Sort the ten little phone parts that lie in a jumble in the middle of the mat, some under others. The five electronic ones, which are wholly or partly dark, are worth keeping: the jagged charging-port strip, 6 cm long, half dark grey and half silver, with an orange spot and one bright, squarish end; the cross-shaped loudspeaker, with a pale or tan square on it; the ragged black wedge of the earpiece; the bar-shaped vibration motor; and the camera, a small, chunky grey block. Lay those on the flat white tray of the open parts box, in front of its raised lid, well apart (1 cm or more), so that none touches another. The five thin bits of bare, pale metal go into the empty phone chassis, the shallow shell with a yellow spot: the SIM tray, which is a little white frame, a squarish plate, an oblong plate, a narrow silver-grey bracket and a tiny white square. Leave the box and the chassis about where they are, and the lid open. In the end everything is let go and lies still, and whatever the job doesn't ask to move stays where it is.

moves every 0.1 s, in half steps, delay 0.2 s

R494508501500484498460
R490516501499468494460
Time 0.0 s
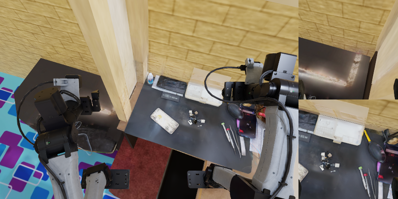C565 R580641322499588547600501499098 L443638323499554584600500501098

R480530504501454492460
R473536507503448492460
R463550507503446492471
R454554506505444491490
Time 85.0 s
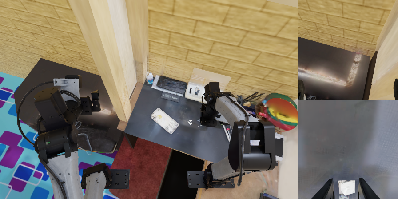C565 R569712318502600498489498401026 L443639323499554584600500501098

R498502498498500500490
R498502500500500500491
R498502500500500500493
R498502498498500500494
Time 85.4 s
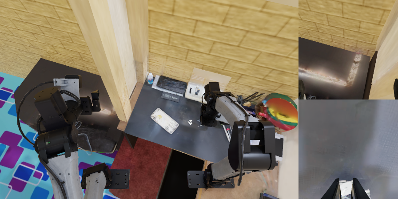C565 R569712318502600498489498401013 L443639323499554584600500501098

R498502498498500500495
R498502500500500500495
R498502500500500500505
hold
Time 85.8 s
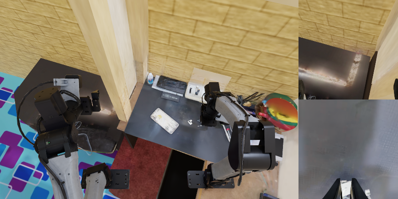C565 R569712318502600498489498401012 L443639323499554584600500501098

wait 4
R499470510512500501500
R501440522526500501500
R482426520524484501500
R465424514516468500500
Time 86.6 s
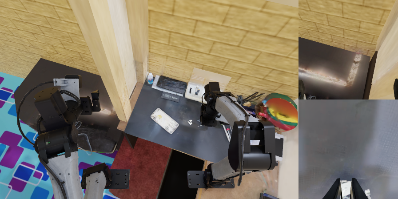C565 R569711318502600499489500401012 L443639323499554584600500501098

R440442507506458499500
R423450515508454501500
R433458516510464501500
R431466514510466503500
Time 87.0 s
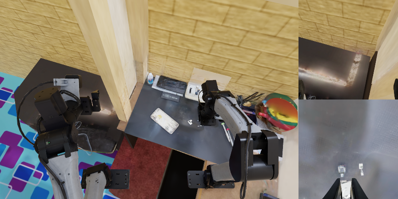C565 R563704317502600502504502400012 L443639323499554584600500501098

R423470511508464503500
R429472511506466503500
R425480509504466502500
R420488508502464502500
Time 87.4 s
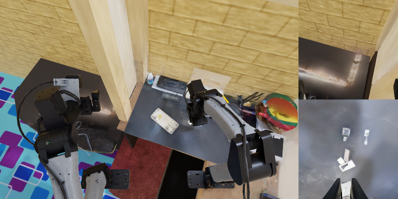C565 R552701316501600503524502403012 L443639323499554584600500501098

R426490507502468502500
R426494507500466502500
R426496505500464504500
R438496507502468504500
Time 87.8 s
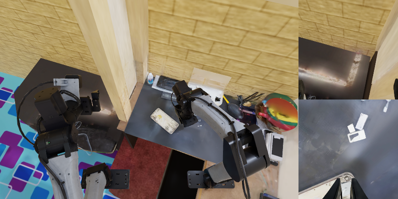C565 R540702315502600501541500409012 L443639323499554584600500501098

R449502508500466504500
R453504510501464506500
R459504509501466506500
R465506510503474508500
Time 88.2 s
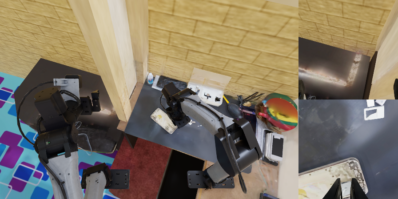C565 R532705314504600498557496418012 L443639323499554584600500501098

R471504512505484509500
R475506509503488508500
R480508502501492506500
R486512500499494506500
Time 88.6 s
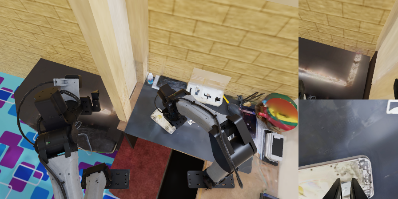C565 R529707314502600499565497424012 L443639323499554584600500501098

R488514499501494506500
R496512498500498504500
R500510498498500500500
R500506498
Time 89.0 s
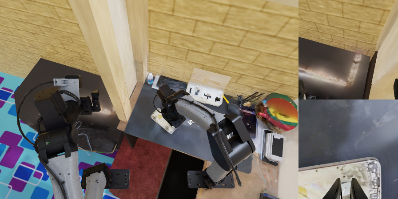C565 R528709315501600500566499425012 L443639323499554584600500501098

hold
hold
hold
R498498500502500502514
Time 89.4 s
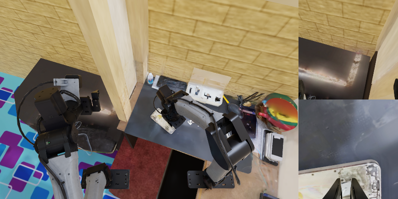C565 R528710315502600499566498425012 L443639323499554584600500501098

R496496500502500502508
R498494500
R498490502502500504500
R493464509511500509500
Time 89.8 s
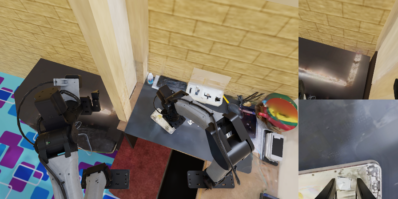C565 R528710315501600499566498425021 L443639323499554584600500501098

R488436516522500515500
R504424516520516514500
R522424513515532510500
R550444512507542507500
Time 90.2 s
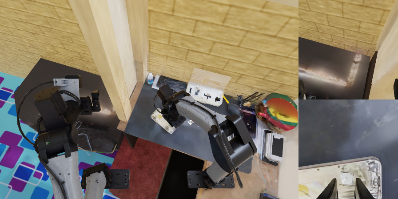C565 R528707316499600503566503425021 L443639323499554584600500501098

R569454518507548507500
R557460517509538507500
R561472509507536505500
R571484503502538504500
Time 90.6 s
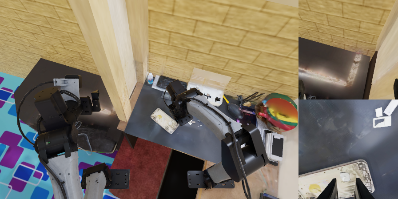C565 R536700318497600507550508414021 L443639323499554584600500501098

R565486502502534504500
R565492502502536504500
R563496500504538503500
R550496500502532504500
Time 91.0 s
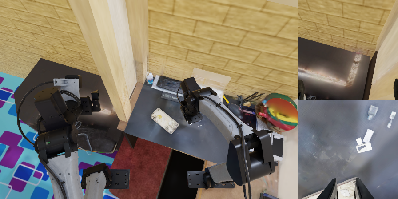C565 R547699320498600508534508406021 L443639323499554584600500501098

R536502502505536505500
R529508505507538505500
R522506499504534503500
R514508498502524504500
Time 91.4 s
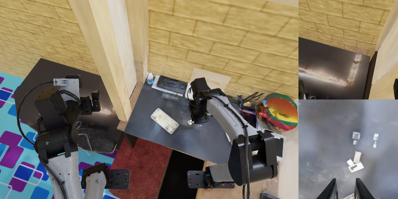C565 R556702320499600507515507401021 L443639323499554584600500501098

R508510501502516502500
R506512499500512502500
R504514498498510500500
R504512498498508500500
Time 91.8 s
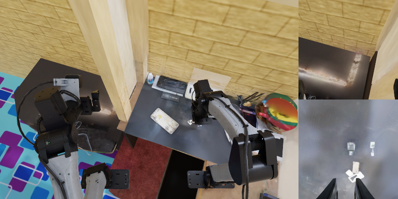C565 R557704320499600507507507401021 L443639323499554584600500501098

R504514498496506500500
R504514498496506500500
R504512498498506500500
R502510498498504500500
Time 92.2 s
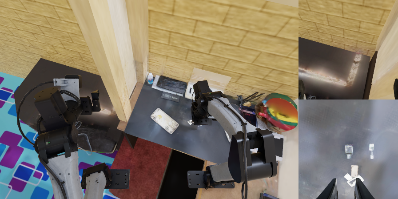C565 R557706319500600506505506400021 L443639323499554584600500501098

R500508498498500500500
R500506498
hold
hold
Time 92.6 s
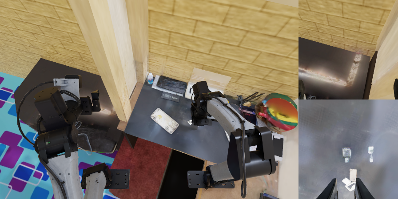C565 R557707319500600504505504400021 L443639323499554584600500501098

hold
R502510496498502500500
R501516494494504501500
R501518492492504501500
R501516492492504499500
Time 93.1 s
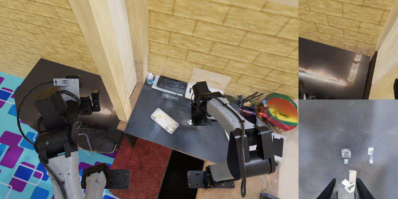C565 R557708318500600504505504400021 L443639323499554584600500501098

R501514494492504499500
R501512494494504501500
R501510494494502501500
R502508496496502500500
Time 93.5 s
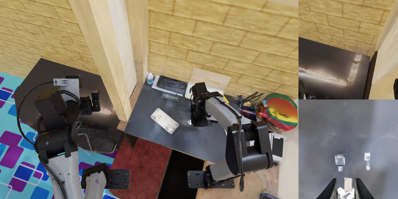C565 R558711317501600499505499400021 L443639323499554584600500501098

R502508496
R502504496
R502504496
R502504496
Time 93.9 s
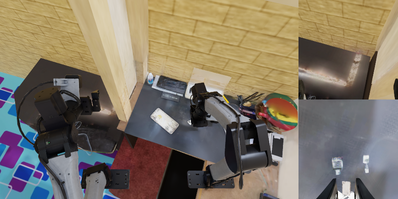C565 R558712317501600498505498400021 L443639323499554584600500501098

R502504496
R502504496
R502504496
R502504496
R502504496496502500495
R502504496496504500495
R502504496496502500492
R502504498498502500493
R502504496498502500494
R502504496496502500495
